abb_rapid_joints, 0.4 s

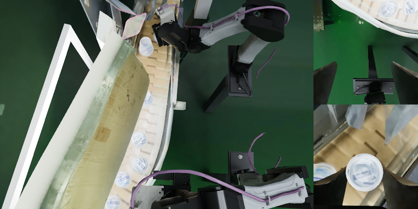R joints -6 87 34 13 40 29, 332 -357 53, 51 -70 -50, -81 -59 1, 53. L joints 12 86 111 -87 6 10, 281 275 306, 49 0 -87, 1 -100 0, 87. Camera 320 206 1098, 1 -23 -97, -100 -5 0
T_ROB_R: MoveAbsJ [-6.0,87.3,33.8,12.7,40.0,28.5], vmax, fine, tool0;
T_ROB_R: g_MoveTo 53.4;
T_ROB_L: MoveAbsJ [12.0,86.4,111.4,-86.6,5.7,10.4], vmax, fine, tool0;
T_ROB_L: g_MoveTo 87.0;

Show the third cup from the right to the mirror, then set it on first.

T_ROB_R: MoveAbsJ [-6.0,88.6,33.9,12.9,39.9,29.1], vmax, fine, tool0;
T_ROB_R: g_MoveTo 76.1;
